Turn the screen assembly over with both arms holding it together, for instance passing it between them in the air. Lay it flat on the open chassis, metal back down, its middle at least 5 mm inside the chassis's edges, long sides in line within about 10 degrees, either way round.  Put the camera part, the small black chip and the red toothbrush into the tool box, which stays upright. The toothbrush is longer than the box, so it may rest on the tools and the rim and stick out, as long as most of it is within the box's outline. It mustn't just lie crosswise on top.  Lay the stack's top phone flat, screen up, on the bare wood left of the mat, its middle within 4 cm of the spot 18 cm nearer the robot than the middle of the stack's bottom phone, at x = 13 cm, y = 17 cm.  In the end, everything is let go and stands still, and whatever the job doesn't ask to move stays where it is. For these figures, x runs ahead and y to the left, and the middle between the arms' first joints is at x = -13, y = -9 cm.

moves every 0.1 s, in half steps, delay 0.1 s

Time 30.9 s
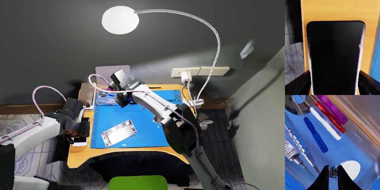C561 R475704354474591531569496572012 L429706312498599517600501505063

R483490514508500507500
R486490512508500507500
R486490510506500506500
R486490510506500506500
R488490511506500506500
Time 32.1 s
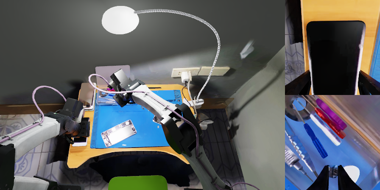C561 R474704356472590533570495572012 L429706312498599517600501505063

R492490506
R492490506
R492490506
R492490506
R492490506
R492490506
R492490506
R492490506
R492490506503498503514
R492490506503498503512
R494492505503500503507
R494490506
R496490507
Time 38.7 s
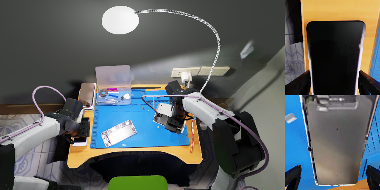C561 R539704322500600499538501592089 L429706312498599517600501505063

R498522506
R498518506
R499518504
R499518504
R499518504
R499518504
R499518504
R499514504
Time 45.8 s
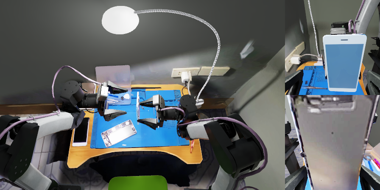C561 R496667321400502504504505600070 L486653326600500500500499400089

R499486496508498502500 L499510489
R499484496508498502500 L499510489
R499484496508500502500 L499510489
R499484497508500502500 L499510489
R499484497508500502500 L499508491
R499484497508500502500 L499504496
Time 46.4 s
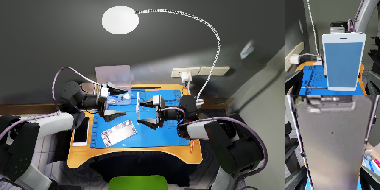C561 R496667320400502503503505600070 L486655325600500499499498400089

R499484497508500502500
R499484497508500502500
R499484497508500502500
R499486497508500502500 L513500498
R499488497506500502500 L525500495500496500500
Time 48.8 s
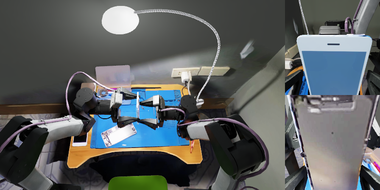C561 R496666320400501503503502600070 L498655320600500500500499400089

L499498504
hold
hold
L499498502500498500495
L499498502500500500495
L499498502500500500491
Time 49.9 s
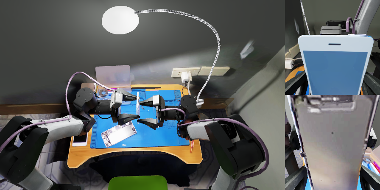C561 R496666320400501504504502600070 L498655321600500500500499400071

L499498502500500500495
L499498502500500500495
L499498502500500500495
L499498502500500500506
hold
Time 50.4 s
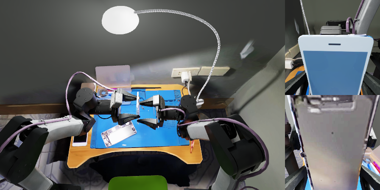C561 R496666320400501504504502600070 L498655321600500500500499400071

hold
R501500498500500500520
R501500498500500500520
R500500500500500500512
L500496500
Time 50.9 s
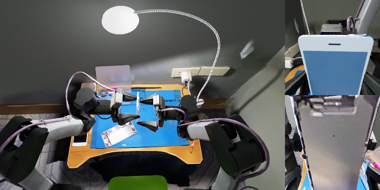C561 R496665320400501503503501600089 L498655321600501500500498400071

L502496501
L500496500
R508504500 L500496500
R516504501 L500496500
R538504499 L500496500
R559502499 L500494500
R568504504500500494500 L498500499503498505500
R563508505502498488500 L494504498501496511500
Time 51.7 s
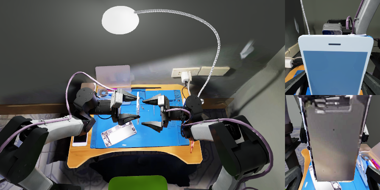C561 R504665320400501504504501600089 L498656321600501500501497400071

R547514504499496483500 L487512494499494523500
R536524505494494479500 L480514492498490533500
R527530508490494478495 L473524487497488545500
R525536508489496476495 L469540486494486555500
R526540504485496472491 L461560484488486565500
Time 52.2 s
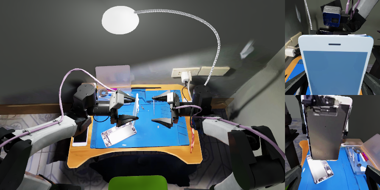C561 R511665324401512504504495600084 L495657320598520507508495400071

R529542503487498469491 L455574478484484572500
R534546511488498459491 L450580472482484578500
R540556512486500450491 L446580464482484580500
R549570517482500436491 L442576465482484580500
R556586515479500426491 L439570467483484581500
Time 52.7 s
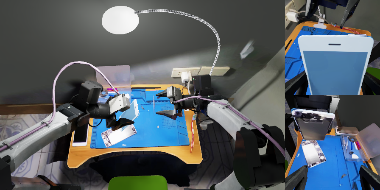C561 R516666331406534506503490599067 L489669318578561513522491403071

R564592516477500420491 L437564468483482581500
R569592515476500415491 L434564469483482583500
R572590516477500413491 L431572472480480584500
R574586517478500414491 L427576471478478583500
R577586515478500414491 L428576469480478580500
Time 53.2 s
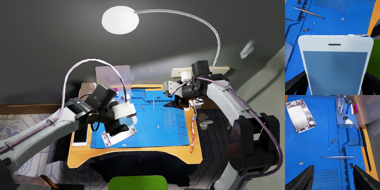C561 R527677341432573508501490599050 L481679314541590512535497406071

R574586512478500414491 L432570471481480574500
R572586510479500412491 L441570473485482562500
R576584511481500412491 L450568478488484553500
R577578509482500415491 L458556481492488539500
R579574510484502417491 L469544484493490529500
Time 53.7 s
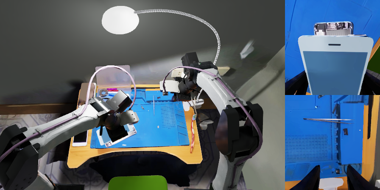C561 R537688349475597507497492600033 L474693310506600506543503410071

R570562503484502430491 L480520492497494518500
R559550497485504441493 L487506494496496513500
R544532493484504457500 L491496495496498511500
R530516490485504472500 L495492496495500509500
R518510489484504483500 L492498491493500508500
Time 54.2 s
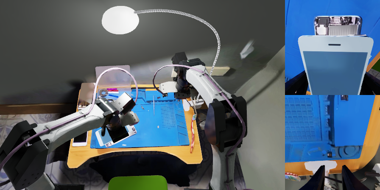C561 R545694354505600507495493600023 L474694311502600508545506411071

R511508485485502487500 L487504488493500510500
R508516480483502488500 L484508485493500510500
R508522475482502490500 L484506485493500510500
R506526473481502492500 L486506485493500508500
R506526475483502493500 L488506486493500508500
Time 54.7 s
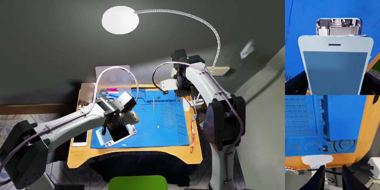C561 R546692355507599507495493600023 L474693312502600507545506411071

R505526476483502493500 L488506486493500508500
R505526476483502493500 L488506486493500508500
R505526476483502493500 L488506486493500508500
R505526478483502493500 L488506486493500508500
R505524478485502493500 L489504488494500506500
R504522480487502494500 L492502493
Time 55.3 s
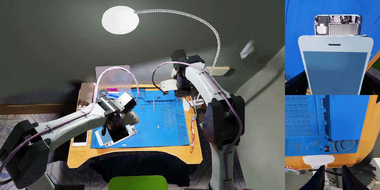C561 R546693354508600505496495600023 L473694310499600505545505411071

R502514480489500495500 L495500496
R502514480489500495500
R502514480489500496500
R504514480489500496500
R504514480489502496500
R504514480489500496500
R503514482489500495500
R503514482489500495500
R503514482489502496500
R503514482489500496500
R503522482489502496500 L507506504
R505530483489502496500 L512514508
R508546481489502496500 L525528514
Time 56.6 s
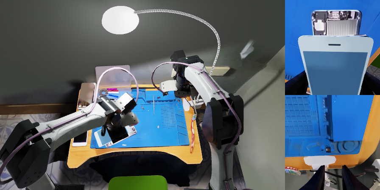C561 R546693354508600505496496600023 L473695310498600504545505411071

R510560480487502496500 L535538517
R511564478487504494500 L535536517
R512560481487504494500 L529528515506500495500
R509544484489504496500 L519518512506500495500
R509534484490502497500 L515516511506500495500
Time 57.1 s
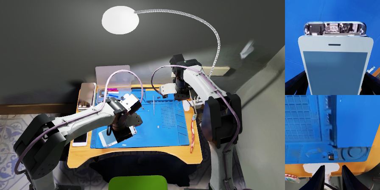C561 R546699353509600503496498600023 L476701312496600503545504411071

R509528484490502497500 L510514507
R510526482489502496500 L509512505
R508522481489502495500 L508510502
R508522481489502495500 L506508502
R508522481489502496500 L504508499
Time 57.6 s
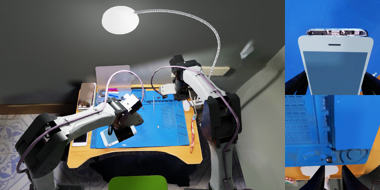C561 R546700354509600503496497600023 L477702312498600504545504411071

R510522482489502496500 L502508501
R510522482489502496500 L504508501
R510522482489502496500 L502508501
R508522481489502496500 L503508499
R508522481489502495500 L503508499
R508522481489502495500 L503508499
R510522482489502496500 L503508499
R510522482489502496500 L503508499
R510522482489502496500 L501508498
R508522481489502496500 L499508497
R510522482489502496500 L498506499
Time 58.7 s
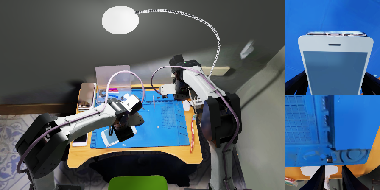C561 R546700354509600503496497600023 L478703313498600505545505411071

R510522482489502495500 L498504499
R508522481489502495500
R508522481489502496500
R510522482489502496500 L498504499
R510522482489502496500 L498502499
R510522482489502496500 L498502499
R508522481489502496500
R508522481489502495500
R508522481489502495500
R510522482489502496500
R510522482489502496500 L498502499500500500519
R510522482489502496500 L498502499500500500519
R508522481489502496500 L498502499500500500511
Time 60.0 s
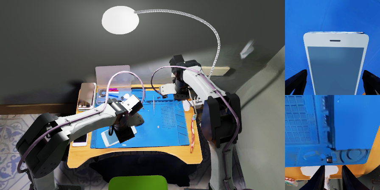C561 R546700354509600503497497600023 L478703313498600505545505411089

R510522482489502496500
R508520481489502496500
R507516483490500497500
R508522480489502495500 L500488500
R510530476487502494500 L500476500
R510538474485502493500 L496446499500498500500
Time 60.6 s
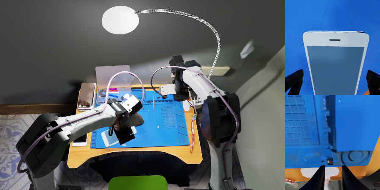C561 R546701353509600502497498600023 L478703312498600504545505411089

R512544474485504493500 L492416500501496498500
R513544477487504494500 L469392499504486493500
R513540479489502495500 L447380496508476488500
R510536482491502495500 L403392489511460485500
R509532484491502495500 L370416481510448482500
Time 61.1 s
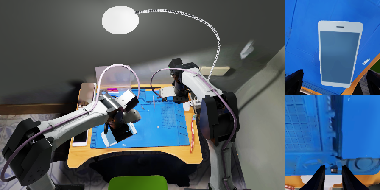C561 R546705352510600499497501600023 L472688313502600509553507416089

R509526486493502496500 L353438473508440481500
R509522486493502496500 L357444477511436476500
R506512487495502496500 L376448481512442474500
R505502489497500497500 L391452481514448475500
R505502489 L427462486510464480500
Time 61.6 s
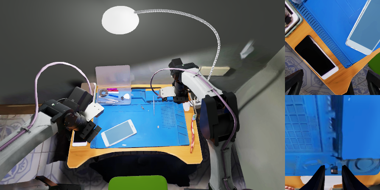C561 R546705352510600499497501600023 L440678309507598520584505446089

R507502490 L452474487505476483500
R507502490 L482484490502488488500
R507502490 L496490492499496491500
R505502491 L507490492500500492500
R505502491 L506490494500500492500
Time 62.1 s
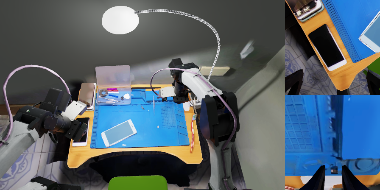C561 R546705352510600499497501600023 L434676308508597522589503455089

R507502492 L506490495502500494500
R507502492 L506490495502500494500
R507502492 L506490495502500494500
R505502491 L506490495502500494500
R505502491 L504490495502500494500
R505502491 L506490495502500494500
R507502492 L504490495
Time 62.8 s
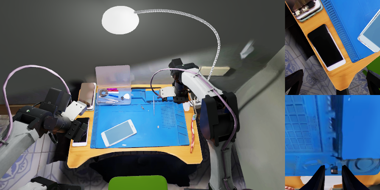C561 R546705352510600500497501600023 L434676308509597522589502455089

R507502492 L503492497
R507502492 L503492497
R505502491 L503492497
R505502491 L503492497
R505502491 L503492497
R505502491 L503492499
R505502491 L501496498
R505502491
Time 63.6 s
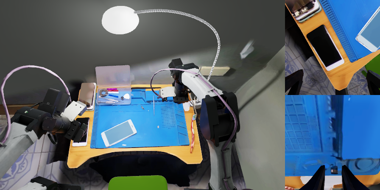C561 R547705352510600500497500600023 L434675307511597523589501455089

R504502493
R504502493
R504502493
R504502493496500499495
R502502492496500499495
R500502492496500501491
R498502493496500501491
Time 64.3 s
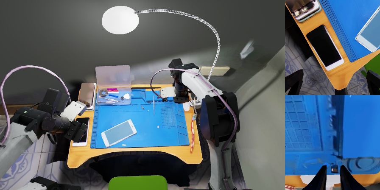C561 R547705352511599500497500600015 L434675307511597523589500455089

R498502493496500501493
R498502493496500501495
R497502495497500503495
R497502497497500503495
R495502496497500503495
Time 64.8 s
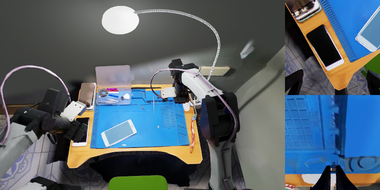C561 R547705351512599499497501600007 L434675307511597523589500455089

R495502496497500503495
R495490496497500503506
R495478496
R488448498499502504500
R482420505502504507500
R452400521510512514500
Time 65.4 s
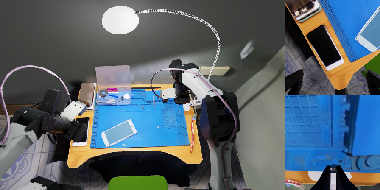C561 R548703349513599495498505600007 L434675307511597523589500455089

R423394524514518521500
R380412524520528531500
R343432521521536540500
R322448520523542547500
R313450530526548550500
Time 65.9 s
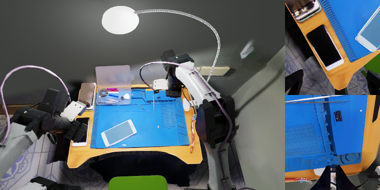C561 R530691352503600503513496599007 L434675307511597523589500455089

R311454542530552553500
R310456552533554556500
R309468556530554558500
R309478556530554558500
R319494557529548555500
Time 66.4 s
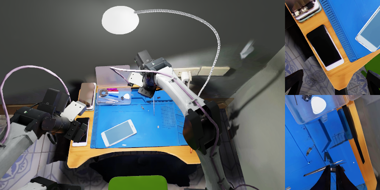C561 R498686355483596522543487589007 L434675307511597523589500455089

R332504555528546553500
R367518557524536543500
R394530557522528536500
R428536555520520529500
R447538551518512524500
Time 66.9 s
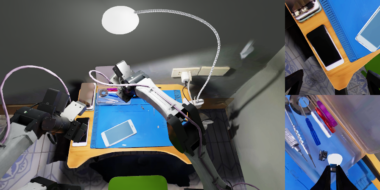C561 R477696358474591533562490578007 L434675307511597523589500455089

R460530542515506519500
R464526535514502517500
R468514530512500514500
R471506527510500514500
R471498527511500512500
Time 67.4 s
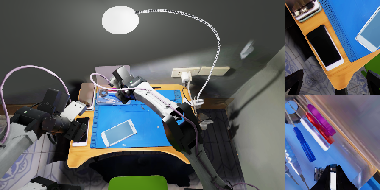C561 R476703360472589536564490576007 L434675307511597523589500455089

R472494523509500511500
R473494521509498511500
R473492521509498511500
R473492521509498511500
R473492521509498511500
R473492521509498511500
R473492521509498511500
